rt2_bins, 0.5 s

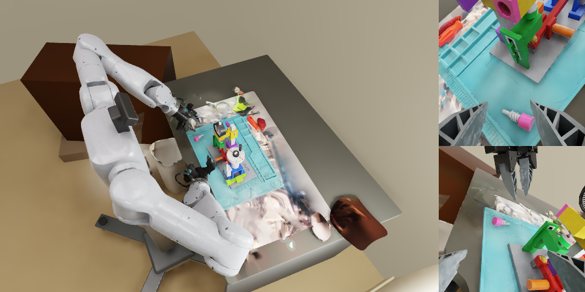R 274 31 101, 40 86 -32, 85 -21 48, 81. L 335 204 108, 54 -29 -79, -72 -64 -26, 44. Camera 68 -577 1118, 26 51 -82, 89 -45 0

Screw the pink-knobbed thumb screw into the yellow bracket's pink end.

0 128 128 128 128 128 128 0 120 128 118 116 143 199 125
